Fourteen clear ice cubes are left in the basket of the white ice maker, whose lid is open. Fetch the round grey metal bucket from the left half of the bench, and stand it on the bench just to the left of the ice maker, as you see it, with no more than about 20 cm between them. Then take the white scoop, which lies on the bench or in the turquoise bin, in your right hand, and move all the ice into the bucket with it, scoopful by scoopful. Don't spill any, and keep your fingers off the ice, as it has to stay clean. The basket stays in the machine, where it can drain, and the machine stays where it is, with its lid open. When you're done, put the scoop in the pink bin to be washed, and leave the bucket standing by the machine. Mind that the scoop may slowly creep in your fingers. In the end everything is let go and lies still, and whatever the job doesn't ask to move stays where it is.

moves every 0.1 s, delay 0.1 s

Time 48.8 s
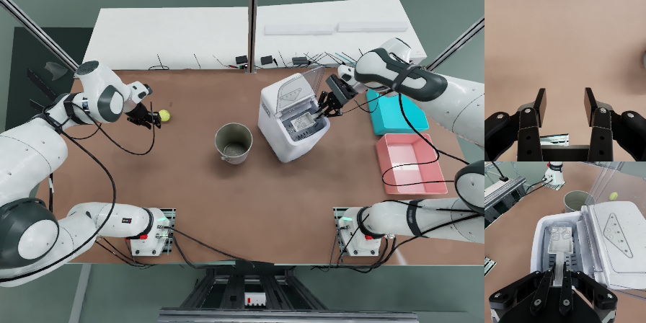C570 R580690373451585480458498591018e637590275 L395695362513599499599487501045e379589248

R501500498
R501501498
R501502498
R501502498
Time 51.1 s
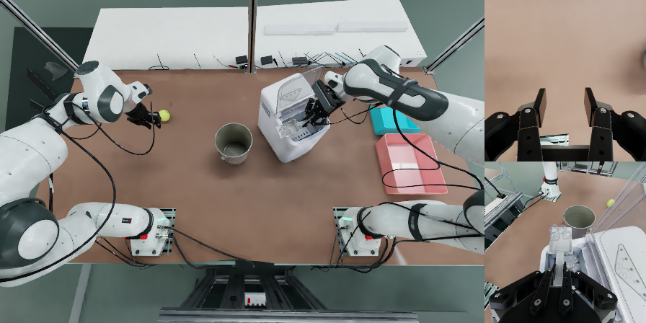C570 R560683358448583480467502594018e635588263 L395695362513599499599487501045e379589248

R457499489501514504490
R462499491501512504490
R459499490500513504490
R457499490500514504490
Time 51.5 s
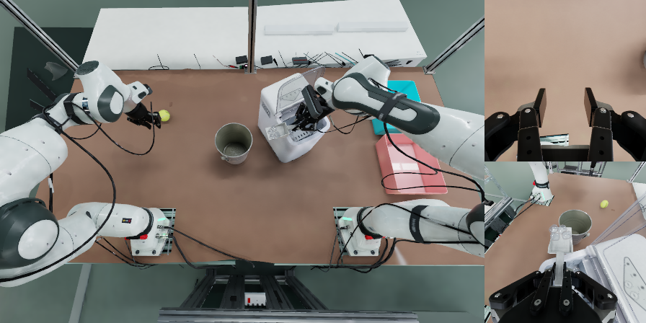C570 R549684354446583486477501597018e634588260 L395695362513599499599487501045e379589248

R461498492500513504490
R458498491500513504490
R455498491500513504490
R460498493500512503490
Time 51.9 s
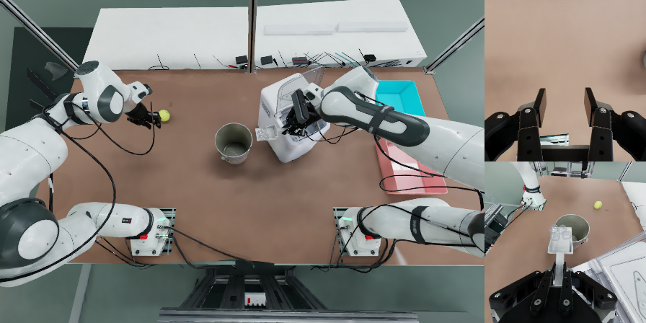C570 R538684350444582493488501599018e633589257 L395695362513599499599487500045e379589248

R457499494500512503490
R453500497500513503490
R453501500499512504490
R449505503499512504490
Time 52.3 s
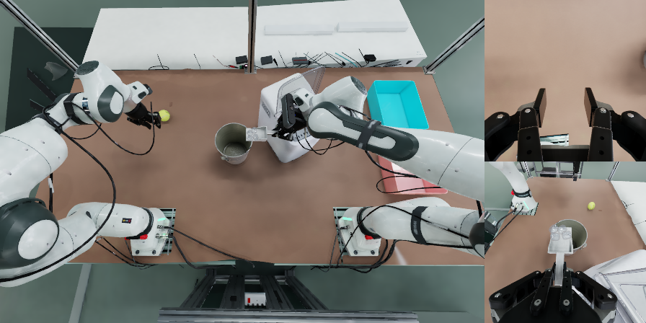C570 R527684347444583501500499600018e632589256 L395695362513599499599487500045e379589248

R445508508498512503490
R445509512497511503490
R441511515497511503490
R438512518497511503490
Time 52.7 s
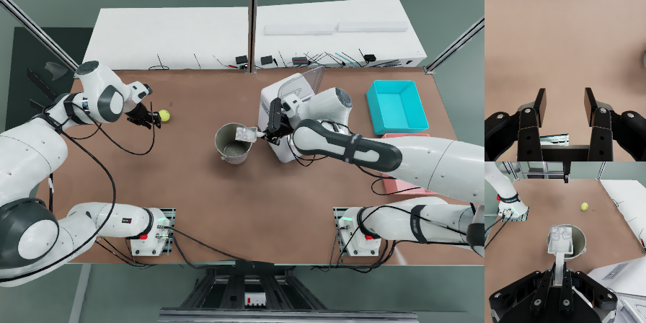C570 R517685346444583509512497599018e629589260 L395695362513599499599487500045e379589248

R449510516497508503490
R453517513496507503490
R458523512496507502490
R462533511496508499490
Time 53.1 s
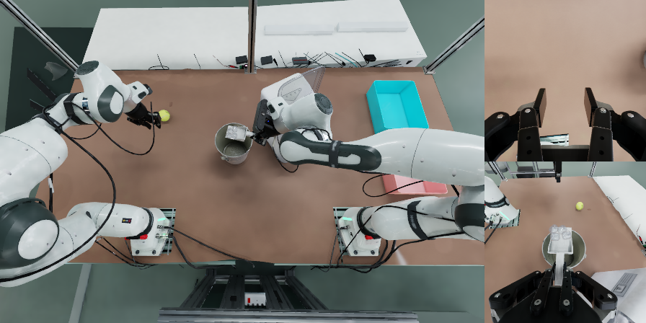C570 R506689348447583514521497598018e625590271 L395695362513599499599487500045e379589248

R463541509495507498490
R469535508495505499490
R472537510495503499490
R475539512496502498490
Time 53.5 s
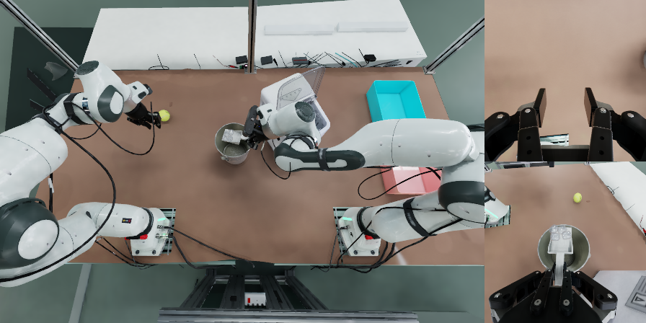C570 R501700348453587515527497596018e621593281 L395695362513599499599487500045e379589248

R477539512496501497490
R478540510495501495490
R479531509494501491490
R480523508492501486490
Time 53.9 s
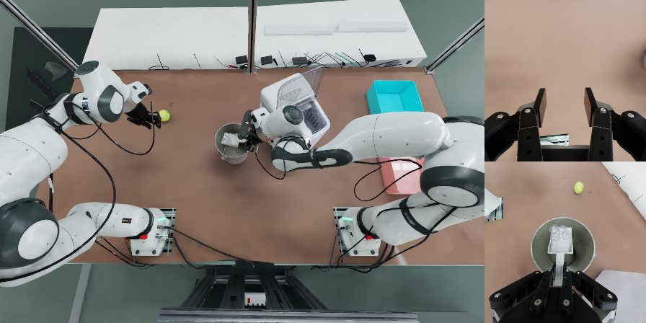C570 R499710349459590514527498596018e616597288 L395695362513599499599487500045e379589248

R479516509492501483490
R477512510492501482490
R478516510493501483490
R479522510493501483490
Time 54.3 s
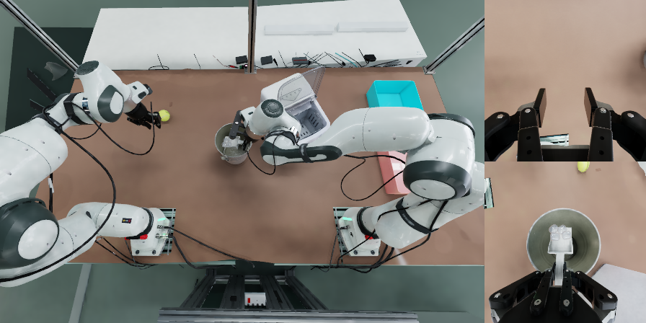C570 R498713349476597509527498596018e609601293 L395695362513599499599487500045e379589248

R480528510493501484490
R481530510493501484490
R480531511493502484490
R479531511493502485490
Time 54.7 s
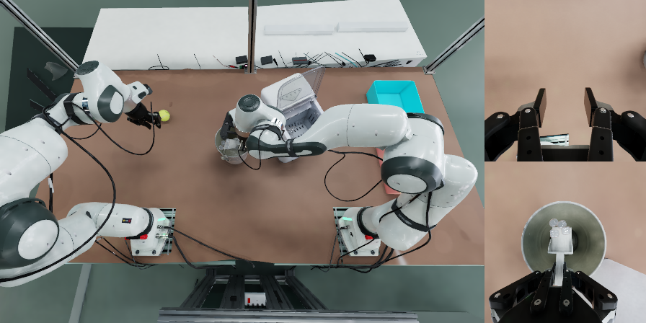C570 R496717349494600504527498596018e601608297 L395695362513599499599487500045e379589248

R480526510494501490490
R482525509495501490490
R486523508495501489490
R492520506495501489490
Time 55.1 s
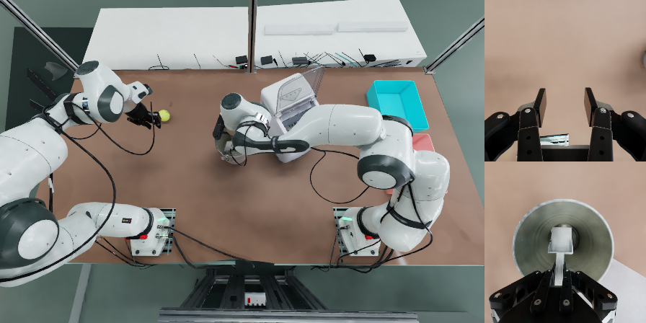C570 R494721350507600499527499596018e592618301 L395695362513599499599487500045e379589248

R494517505496501491490
R497517504496501493490
R500516503496501494490
R501515503497501495490
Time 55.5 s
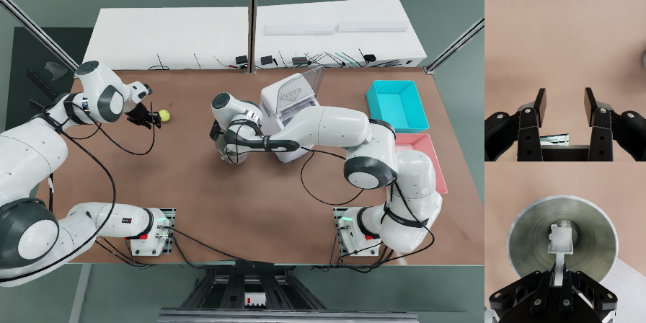C570 R494722350517599497527499596018e587624302 L395695362513599499599487500045e379589248

R499514503497501496490
R497514503498501498490
R495515503
R495515503
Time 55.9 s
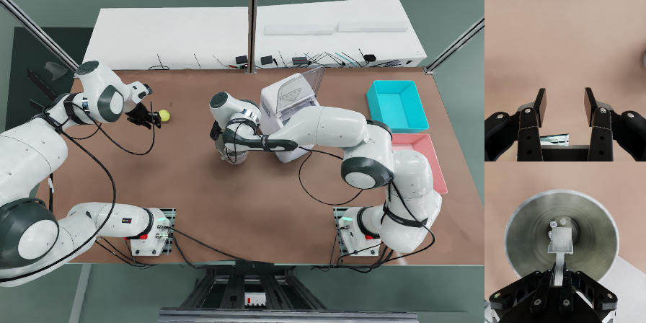C570 R496722350519598496527499596018e586626302 L395695362513599499599487500045e379589248

R495515503
R495515503
R495514503
R496511502
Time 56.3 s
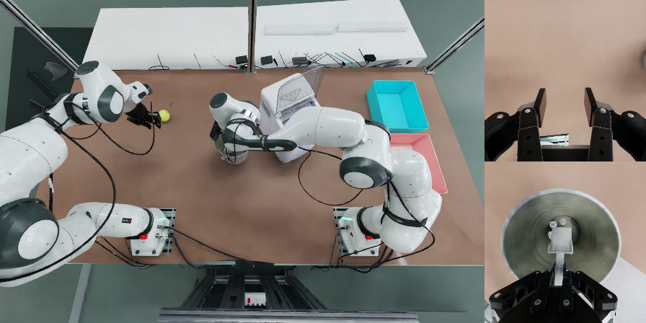C570 R495724350520598495527499596018e586627303 L395695362513599499599487500045e379589248

R497506501
R498500500
R499497499
R500495498
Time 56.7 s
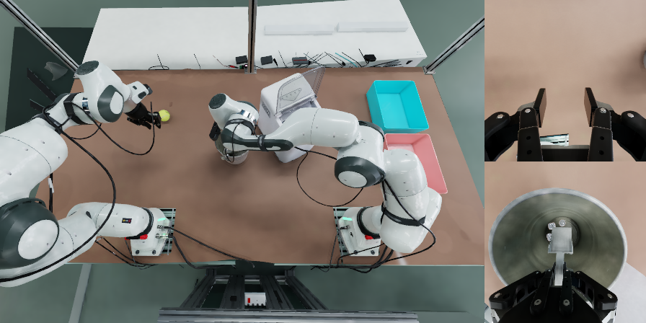C570 R494727351520598494528500596018e584630304 L395695362513599499599487500045e379589248

R501497498
R502499498
R503499499
R503499499
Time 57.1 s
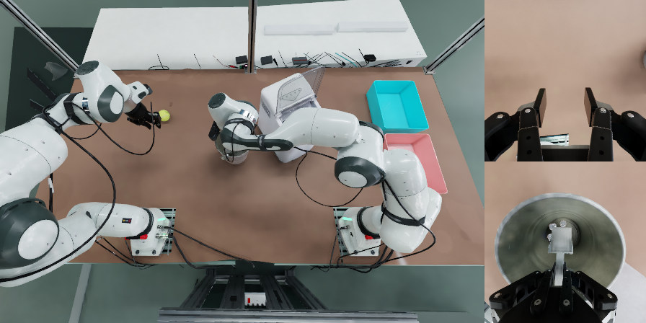C570 R494726351520598494528500596018e584630304 L395695362513599499599487500045e379589248

R503499499
R503499499
R503499499
R503499499
R503499500
R503499499
R503499499
R502499499
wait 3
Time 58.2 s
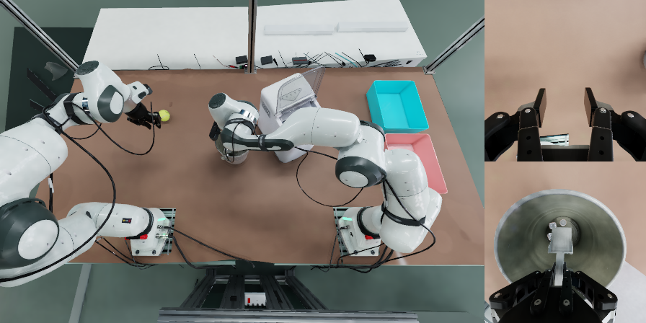C570 R495726351520598494528500596018e584629304 L395695362513599499599487500045e379589248

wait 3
R499495501
R500488501
R501470500
R503454499
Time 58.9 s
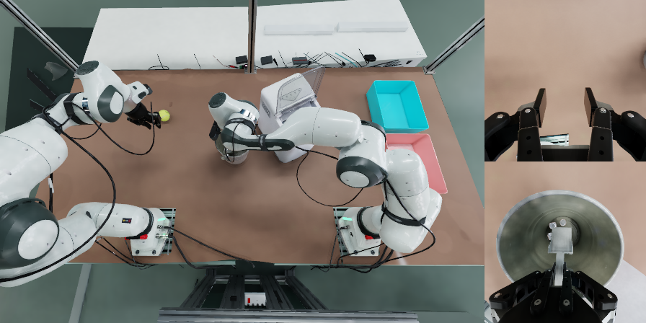C570 R495724351520598495528500596018e585628304 L395695362513599499599487500045e379589248

R506438498500500501490
R506427497500499503490
R506423497499498504490
R507423496498497505490
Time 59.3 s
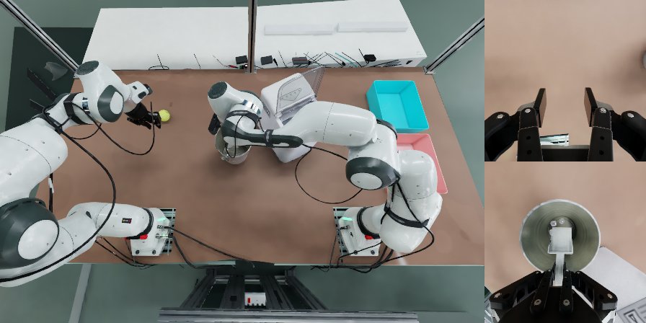C570 R496707351519598497528497596018e589622301 L395695362513599499599487500045e379589248

R508430496497495505490
R507438495496494505490
R510450495495493501490
R512459494494492498490
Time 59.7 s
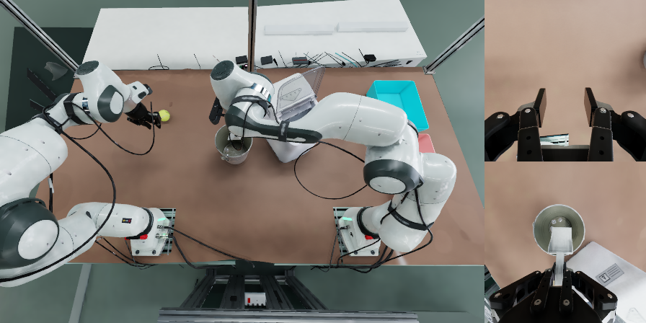C570 R501685352516599501525495597018e594614297 L395695362513599499599487500045e379589248

R518466494492490493490
R522468496492489490490
R528470498493487486490
R529472501495486484490
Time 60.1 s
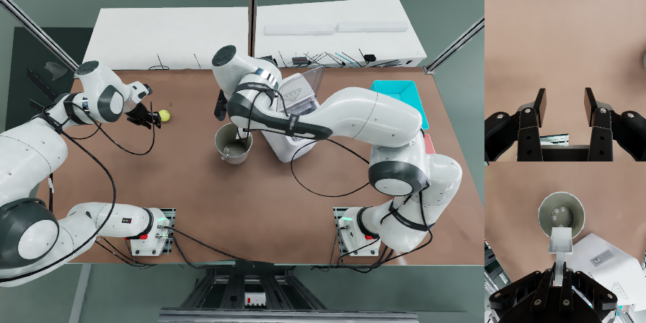C570 R510673350525597498518497598018e595612296 L395695362513599499599487500045e379589248

R529478501496485484490
R529483501497485485490
R519491502497488490490
R523491503498488492490
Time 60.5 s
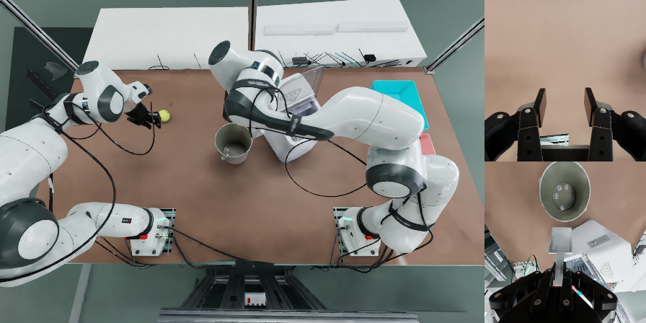C570 R522664349541591500505497600018e594612295 L395695362513599499599487500045e379589248

R530488503498486493490
R527489501499488494490
R535488500499486495490
R540487501500483496490
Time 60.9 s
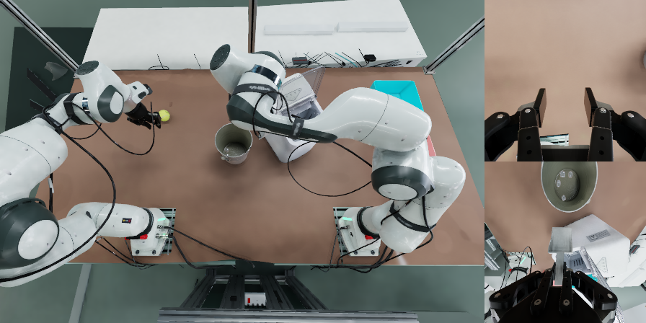C570 R529662350547588504495498600018e597609293 L395695362513599499599487500045e379589248

R546488503501479497490
R550489503502476498490
R552492501502477498490
R554494500503478498490
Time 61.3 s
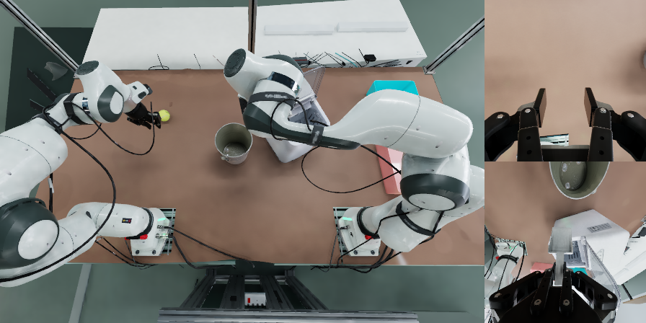C570 R540658351549586514478497597018e608600286 L395695362513599499599487500045e379589248

R552498506503481498490
R550501514503484498490
R540503516502487498490
R535504523502489498490
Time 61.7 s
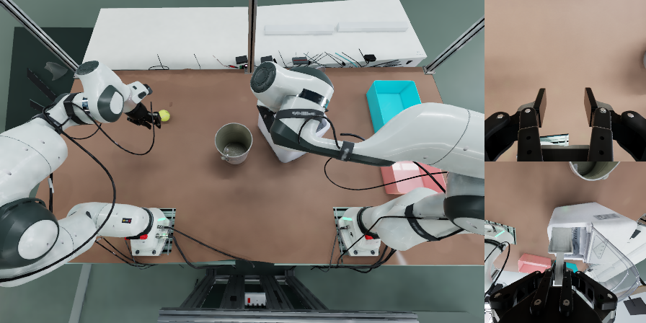C570 R556656353549584525462494593018e622592274 L395695362513599499599487500045e379589248

R531505529501490499490
R529504533501491499490
R531506534501492499490
R532507533501493498490
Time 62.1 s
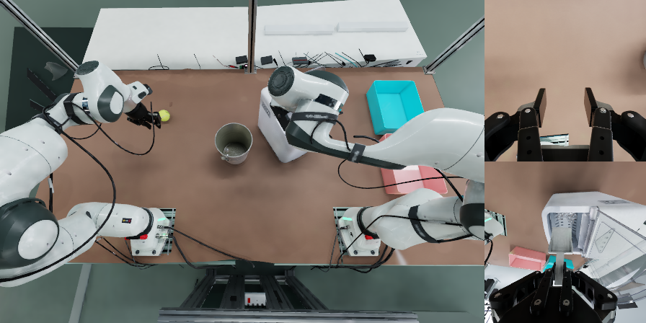C570 R567659360550581530456493590018e628590269 L395695362513599499599487500045e379589248

R525506526501493499490
R523512522501494498490
R523517520501494498490
R520518518501495499490
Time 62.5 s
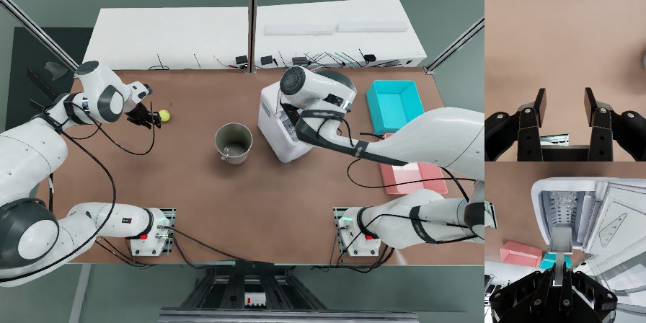C570 R577663368552579533454493588018e630589268 L395695362513599499599487500045e379589248

R516522516500495500490
R511523514500495501490
R506521512500495501490
R502518510499496503490
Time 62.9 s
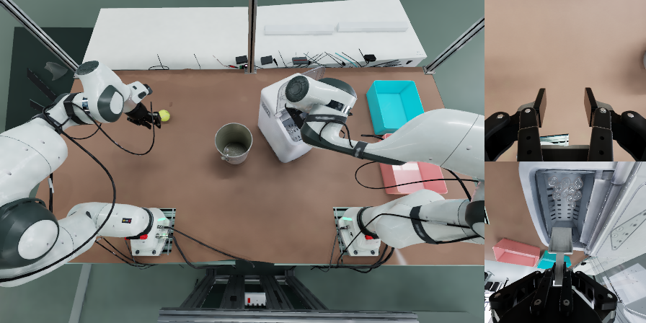C570 R583672372553577535452494587018e631589268 L395695362513599500599487500045e379589248

R500514508499497504490
R498510509500497504490
R497507508500497504490
R497505508500498504490
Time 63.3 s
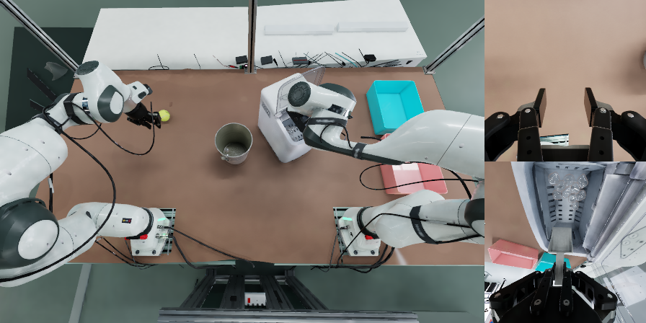C570 R585678372552578535450495586018e632589268 L395695362513599500599487500045e379589248

R497503508500498504490
R496502508500498504490
R496503508500498504490
R496501508500498504490
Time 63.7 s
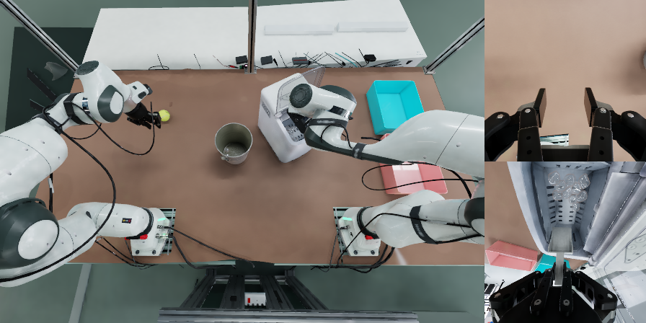C570 R585681373551579535449495586018e632589268 L395695362513599500599487500045e379589248

R495499507500498503490
R495496507500498503490
R494495507500498503490
R494494507500498503490
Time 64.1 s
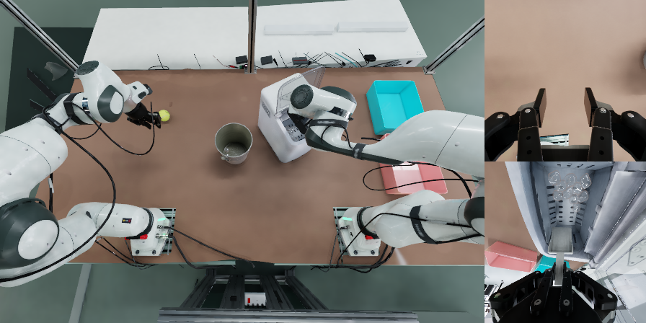C570 R586683373550579535449495586018e632589268 L395695362513599500599487500045e379589248

R494494507500499503490
R495494506
R495495504
R495496502
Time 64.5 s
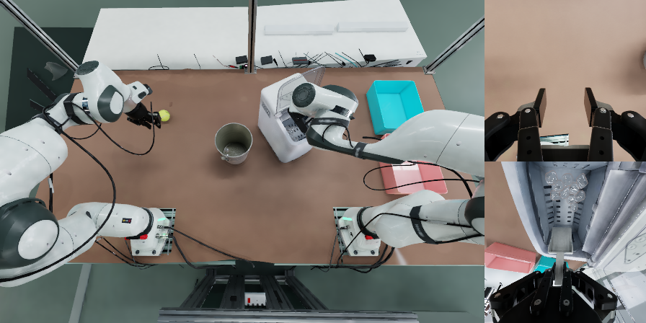C570 R585682374548580536449493586018e632589268 L395695362513599500599487500045e379589248

R495498500
R496499499
R497501499
R499502498
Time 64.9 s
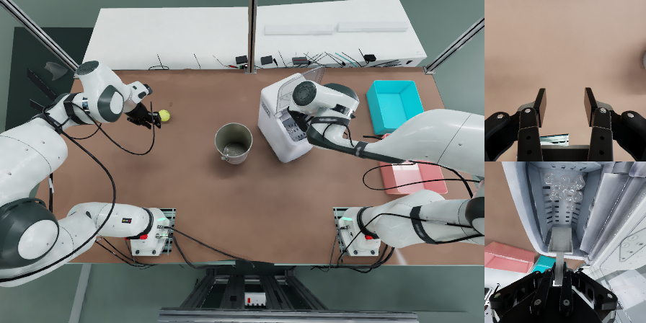C570 R584681375547580536448492585018e632589268 L395695362513599500599487500045e379589248

R500502498
R500503498
R500503498
R500502499
R500502499
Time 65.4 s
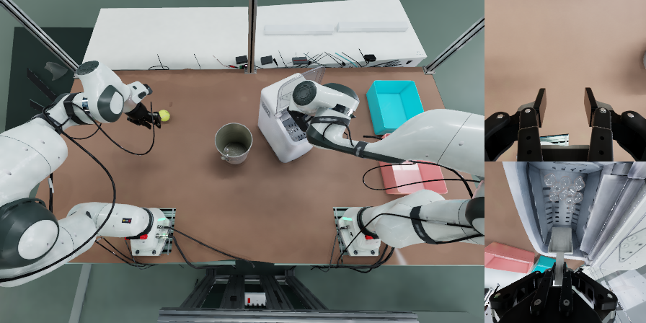C570 R584681375547581536448492585018e632589268 L395695362513599500599487500045e379589248

hold
hold
hold
hold
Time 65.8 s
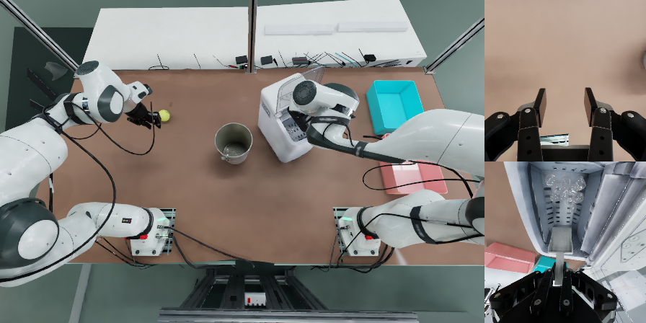C570 R584681374547581535448493585018e632589268 L395695362513599499599487500045e379589248

R498501501
hold
hold
hold
hold
